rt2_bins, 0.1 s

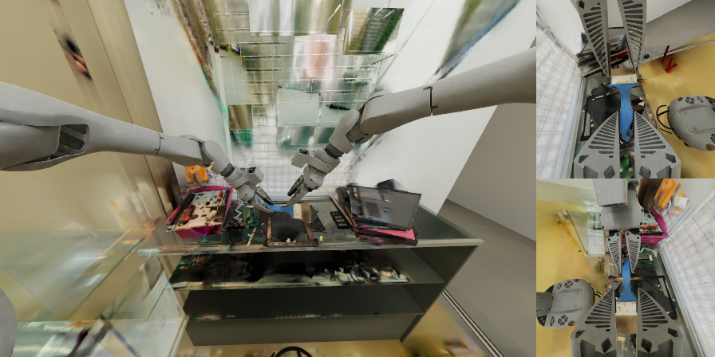R 581 -59 241, 25 47 -85, 97 -12 22, 47. L 605 27 183, 17 -61 -77, -93 16 -32, 31. Base. Camera 52 26 572, 91 1 -41, 0 -100 -2

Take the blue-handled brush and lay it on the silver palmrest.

0 128 128 128 128 128 128 153 128 128 128 128 128 128 255 128 128 128
